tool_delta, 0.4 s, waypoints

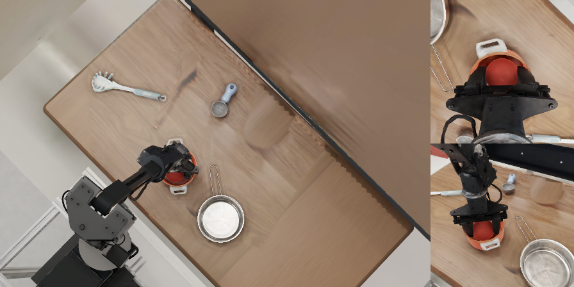R -86 1337 192, -1 100 -1, -99 -1 15, 42. Camera 1372, 0 98 18, 100 0 0

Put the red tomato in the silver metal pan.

R498497459500499500489
